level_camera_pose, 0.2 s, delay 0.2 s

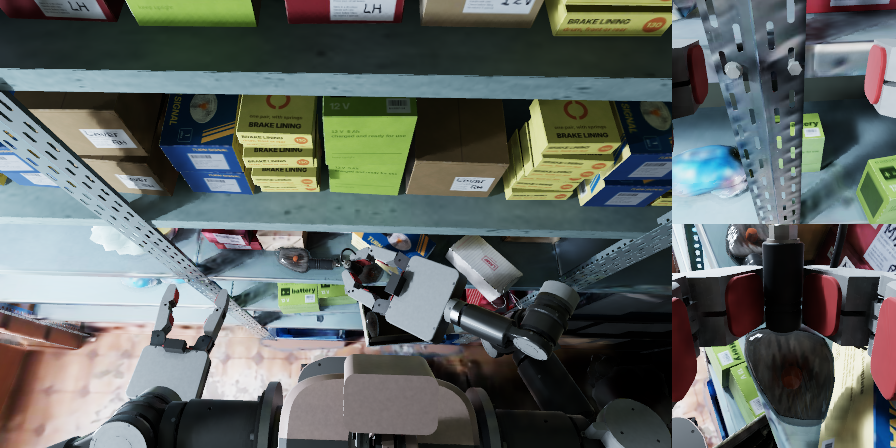R 21 953 297, -69 54 49, 45 -22 87, 17. L -345 1032 257, 9 30 95, 99 5 -11, 106. Camera 1397, -1 92 39, 100 1 0
R505738324431554549545478587017 L414758314509530595599505489106

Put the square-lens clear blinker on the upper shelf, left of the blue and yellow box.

R502739330436552557547469582017
